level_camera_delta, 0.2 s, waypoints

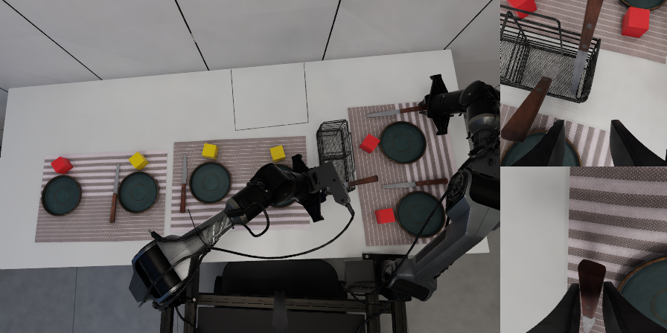R 436 896 345, -10 95 29, 14 30 -94, 15. L 103 776 91, 49 87 6, 27 -9 -96, 33. Camera 979, -9 98 19, 100 9 0

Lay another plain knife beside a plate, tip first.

R500500500500500500494 L538480504506511492501
